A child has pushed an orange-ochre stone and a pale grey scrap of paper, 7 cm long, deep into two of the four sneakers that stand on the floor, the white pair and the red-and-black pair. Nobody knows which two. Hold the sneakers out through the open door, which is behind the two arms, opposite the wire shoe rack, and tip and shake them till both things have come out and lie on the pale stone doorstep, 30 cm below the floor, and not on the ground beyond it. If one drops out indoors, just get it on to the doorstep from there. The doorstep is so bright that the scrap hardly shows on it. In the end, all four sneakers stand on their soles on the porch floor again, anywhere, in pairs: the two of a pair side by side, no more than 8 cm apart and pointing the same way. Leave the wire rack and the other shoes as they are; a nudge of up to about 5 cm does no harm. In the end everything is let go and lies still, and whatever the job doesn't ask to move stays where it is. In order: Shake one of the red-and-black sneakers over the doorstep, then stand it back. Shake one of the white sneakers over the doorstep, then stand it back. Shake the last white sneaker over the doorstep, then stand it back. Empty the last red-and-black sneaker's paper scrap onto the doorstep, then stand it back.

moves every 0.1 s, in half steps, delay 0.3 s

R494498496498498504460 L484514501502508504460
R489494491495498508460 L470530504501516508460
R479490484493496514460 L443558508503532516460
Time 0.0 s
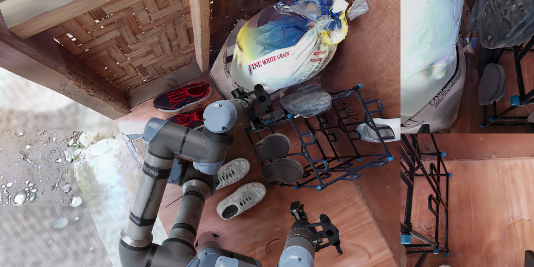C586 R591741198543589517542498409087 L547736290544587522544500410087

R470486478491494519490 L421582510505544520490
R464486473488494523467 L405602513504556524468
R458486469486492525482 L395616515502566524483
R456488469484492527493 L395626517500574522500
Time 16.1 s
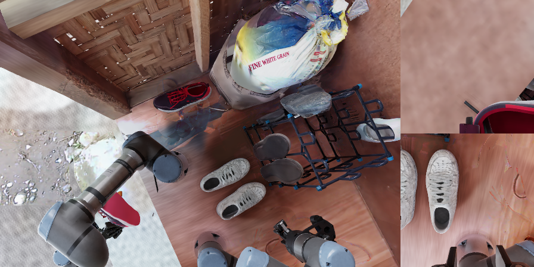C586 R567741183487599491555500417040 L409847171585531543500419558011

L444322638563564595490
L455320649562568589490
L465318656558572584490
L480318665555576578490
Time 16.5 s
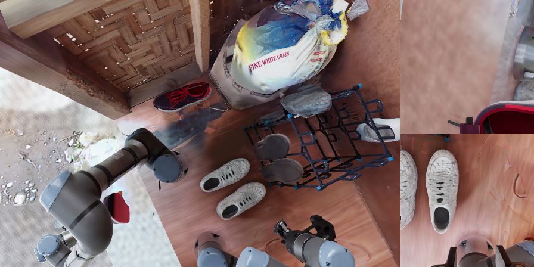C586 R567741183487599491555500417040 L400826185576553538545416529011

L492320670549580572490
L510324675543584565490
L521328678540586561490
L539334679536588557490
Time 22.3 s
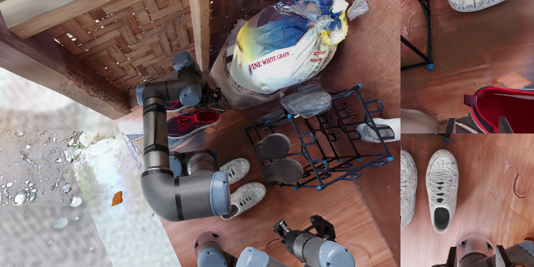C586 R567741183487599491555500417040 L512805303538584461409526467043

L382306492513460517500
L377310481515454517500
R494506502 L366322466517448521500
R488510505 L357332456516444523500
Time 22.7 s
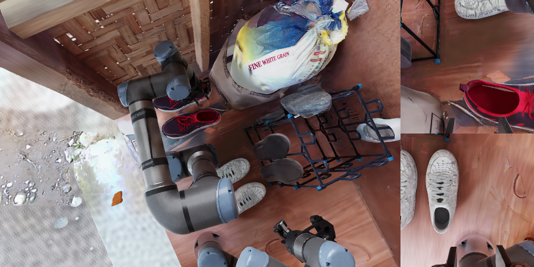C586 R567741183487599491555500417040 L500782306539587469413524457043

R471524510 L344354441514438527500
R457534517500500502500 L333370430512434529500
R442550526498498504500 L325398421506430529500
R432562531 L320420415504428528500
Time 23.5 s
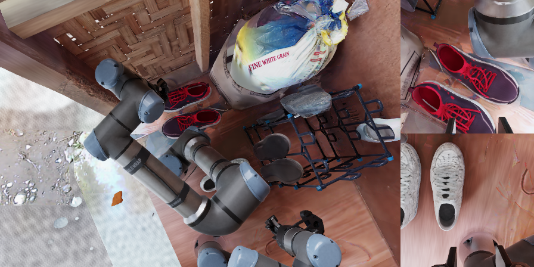C586 R559748186485598489556499417040 L461749294528596495441514421043

R408614576494502504500 L305526396485432507500
R408620582494502502500 L303540396484434505500
R407628590494504500500 L305556396480438505500
R407636596494504498500 L307568396477440506500
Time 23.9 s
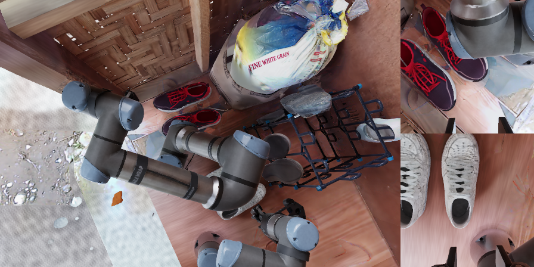C586 R549760193483598487556499417040 L438748282524597500466508406043

R407644602494504496500 L311580398475442512500
R404652605496504494500 L313588398473444518500
R402660607499506490500 L318592403468446526500
R402666609501506488500 L322596405466446534500
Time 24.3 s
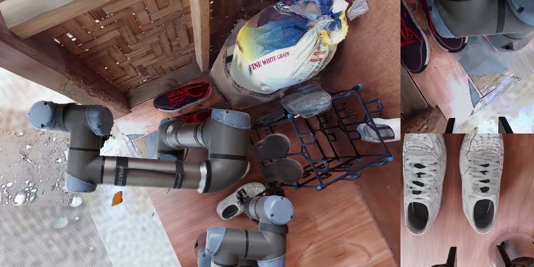C586 R538775204483597485555496416040 L414754270522598497491499400043

R404664605505506486500 L336592412465450540500
R407660602507506486500 L347590419465452544500
R420638584509506489500 L374574433469460540500
R433614569509504491500 L400562445475468536500
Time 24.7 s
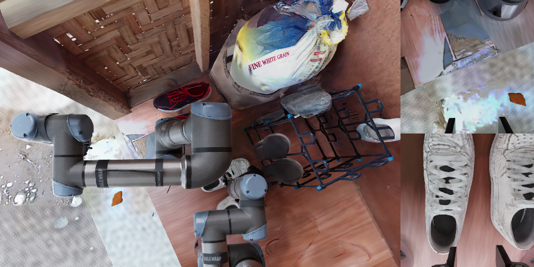C586 R526794218487598485553494415040 L392766259512599488515486402043

R455578545507504492500 L432542463482478525500
R472548528504502496500 L460526477489486517500
R485526515 L479514488495492510500
R493514508 L490506495498496504500
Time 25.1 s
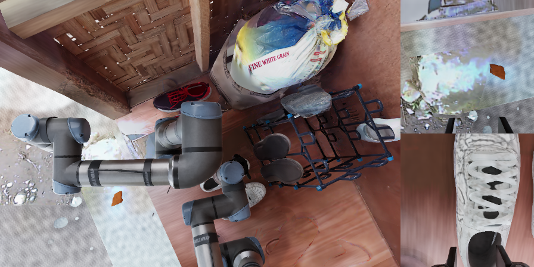C586 R517810228491599488550494414040 L377774251499597476533478408043

R496508504 L496504498
R498504502
hold
hold
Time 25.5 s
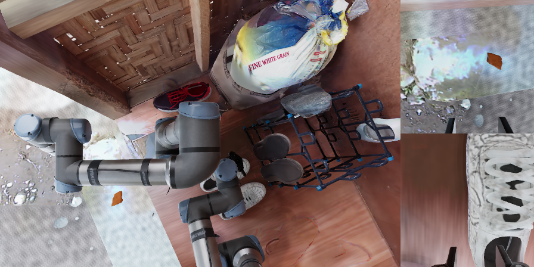C586 R515813229492599489550495414040 L375776249496596474536477410043

hold
hold
R500510498500500500505
R498522496500500500505
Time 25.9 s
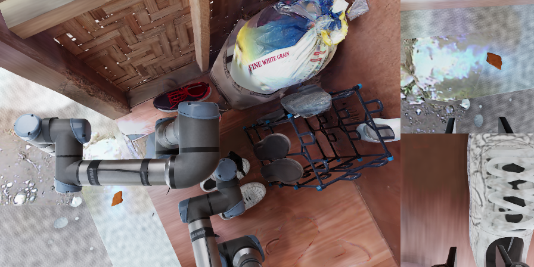C586 R515814230492599489550495414040 L375776249496596474537477410043

R496534496500500500505
R494542494500500500505
R492546493
R492542493
R494542494
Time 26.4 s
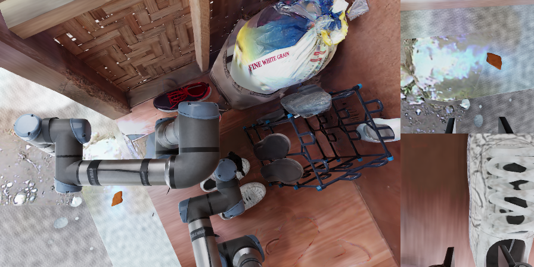C586 R515816229492599489550495414045 L375776249496596474537477410043

R494538494
R496536496
R496534496
R496530496
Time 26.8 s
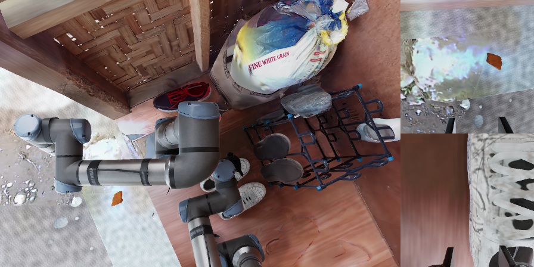C586 R514822228492599489550495414045 L375776249496597474537477410043

R498528498
R498524498
R498520498
R498518498
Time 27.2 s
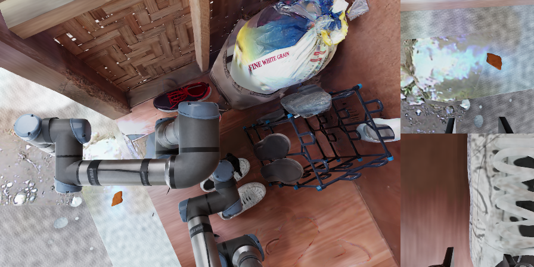C586 R514826228492599489550495414045 L375776249496596474537477410043

R498518498
R498516498
R498516498
R498514498
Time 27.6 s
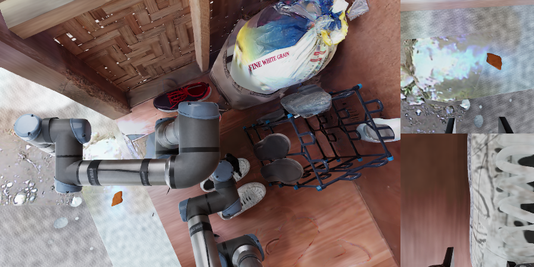C586 R514828228492599489550495414045 L375776249496596474537477410043

R498512498
R498512498
R498510498
R498510500
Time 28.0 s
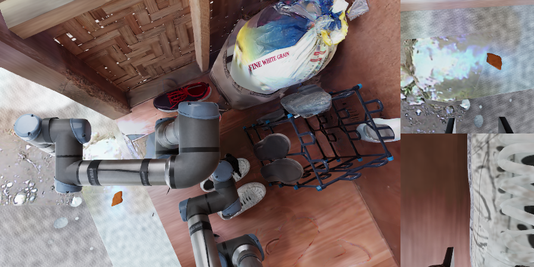C586 R514830228492599489550495414045 L375776249496596474537477410043

R498508500
R498508500
R498508500
R498508498
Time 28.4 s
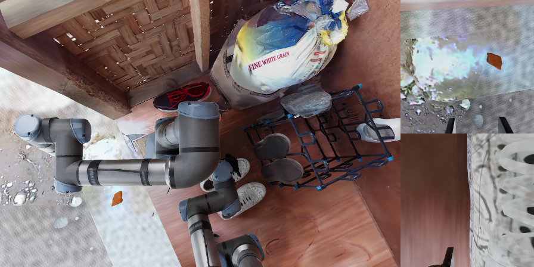C586 R513831227492599489550495414045 L375776249496596474537477410043

R498508498
R498508498
R498508498
R498506500
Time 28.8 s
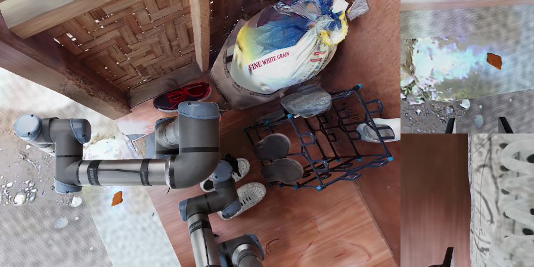C586 R513832227492599489550495414045 L375776249496596474537477410043

R500506500500500500460
R500504500500500500460
R500502500500500500460
hold
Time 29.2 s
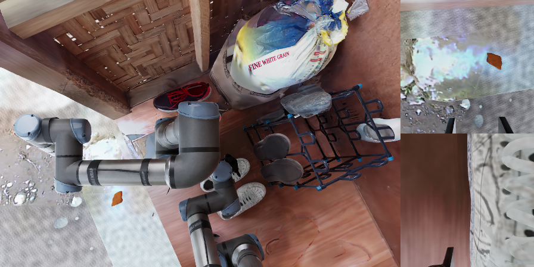C586 R513833227492599489550495414045 L375776249496596474537477410043

R500500500500500500469
R500500500500500500484
R500500500500500500494
R500500500500500500494
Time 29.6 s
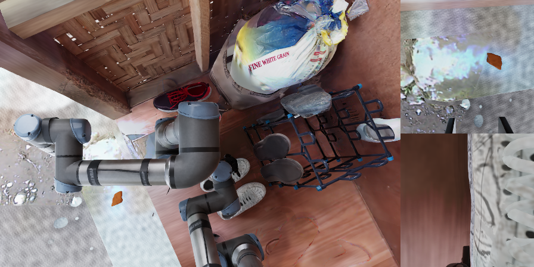C586 R513833227492599489550495414005 L375776249496596474537477410043

R500478500500500500495
R500456500
R498412494500500502495
R495376486500500504495
R485344457499496514495
R473324430498494522495
